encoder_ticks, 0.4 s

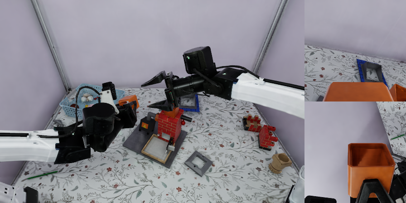R joints 46 101 92 -17 -37 93, 279 36 320, 8 93 -35, -35 -30 -88, 73. L joints -63 76 45 19 -45 -31, 277 108 277, 94 -30 -13, -24 -90 37, 48. Camera -184 17 678, 77 1 -64, 1 -100 -1
2567,3199,3089,1859,1627,3110,73,1327,2916,2563,2262,1538,1693,48

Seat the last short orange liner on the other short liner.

2567,3199,3089,1859,1627,3110,74,1327,2902,2566,2281,1529,1693,35
